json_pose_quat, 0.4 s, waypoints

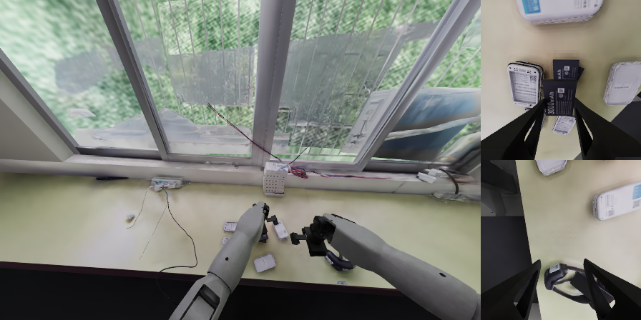R 449 -262 130, 0 0 -100, 100 0 0, 71. L 552 -28 68, 1 1 -100, -98 -19 -2, 48. Base. Camera 156 59 905, 77 1 -64, 0 -100 0
{"right": {"position": [0.449, -0.262, 0.130], "rotation": [0.000, 0.707, 0.707, 0.003], "gripper": 0.071}, "left": {"position": [0.552, -0.028, 0.068], "rotation": [0.007, -0.771, 0.636, -0.004], "gripper": 0.048}, "base": [0.000, 0.000, 0.000]}

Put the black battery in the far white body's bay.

{"right": {"rotation": [-0.001, 0.707, 0.707, 0.003], "gripper": 0.072}, "left": {"position": [0.575, 0.028, 0.071], "rotation": [0.034, -0.736, 0.676, -0.005], "gripper": 0.040}}
